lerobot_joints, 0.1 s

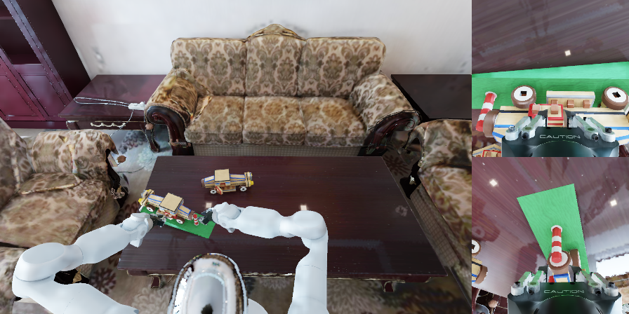R joints 21 75 -76 79 -90 23 -11, 584 182 141, 40 60 -70, -84 55 0, 33. L joints -51 -25 115 -95 84 -12 9, 582 377 131, 64 -10 -76, 31 94 14, 25. Camera -81 -59 1262, 70 4 -71, 3 -100 -3
{"right_j1.pos": 21.4, "right_j2.pos": 75.2, "right_j3.pos": -76.2, "right_j4.pos": 79.0, "right_j5.pos": -89.9, "right_j6.pos": 23.1, "right_j7.pos": -10.9, "right_grip.pos": 32, "left_j1.pos": -51.1, "left_j2.pos": -25.1, "left_j3.pos": 115.2, "left_j4.pos": -95.4, "left_j5.pos": 84.1, "left_j6.pos": -12.4, "left_j7.pos": 9.4, "left_grip.pos": 24}

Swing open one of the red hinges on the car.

{"right_j1.pos": 21.4, "right_j2.pos": 75.2, "right_j3.pos": -76.2, "right_j4.pos": 79.0, "right_j5.pos": -89.9, "right_j6.pos": 23.1, "right_j7.pos": -10.9, "right_grip.pos": 34, "left_j1.pos": -49.7, "left_j2.pos": -26.7, "left_j3.pos": 114.6, "left_j4.pos": -93.9, "left_j5.pos": 83.2, "left_j6.pos": -11.7, "left_j7.pos": 9.4, "left_grip.pos": 24}
